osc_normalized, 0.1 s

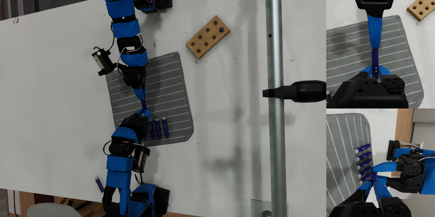R -2 -8 121, 0 88 -48, -7 48 87, 4. L -10 30 91, 0 -50 -86, -100 0 0, 11. Camera -263 -25 665, 34 7 -94, -94 -1 -34

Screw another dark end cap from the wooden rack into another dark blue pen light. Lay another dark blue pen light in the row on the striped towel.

[0.008, 0.001, -0.003, 0.000, 0.107, -0.061, 1.00, 0.000, 0.000, 0.000, 0.000, 0.000, 0.000, 1.00]
